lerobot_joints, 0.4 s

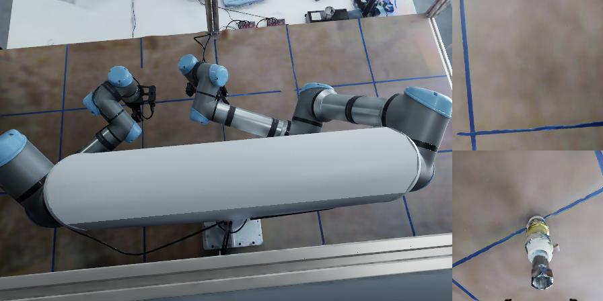R joints 33 -17 65 -129 112 -5, 452 -9 165, -24 -41 -88, 86 -51 0, 60. L joints -50 -107 -114 -83 -122 43, 465 354 189, 0 0 -100, -100 8 0, 75. Camera -161 26 1499, 30 -2 -95, -10 -99 -1
{"right_j1.pos": 32.9, "right_j2.pos": -17.1, "right_j3.pos": 65.1, "right_j4.pos": -129.0, "right_j5.pos": 112.3, "right_j6.pos": -5.2, "right_grip.pos": 68, "left_j1.pos": -50.2, "left_j2.pos": -107.4, "left_j3.pos": -114.4, "left_j4.pos": -83.0, "left_j5.pos": -122.4, "left_j6.pos": 43.3, "left_grip.pos": 84}

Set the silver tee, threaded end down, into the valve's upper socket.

{"right_j1.pos": 34.1, "right_j2.pos": -21.7, "right_j3.pos": 79.3, "right_j4.pos": -139.2, "right_j5.pos": 112.5, "right_j6.pos": -6.4, "right_grip.pos": 68, "left_j1.pos": -50.2, "left_j2.pos": -107.4, "left_j3.pos": -114.4, "left_j4.pos": -83.0, "left_j5.pos": -122.4, "left_j6.pos": 43.3, "left_grip.pos": 84}
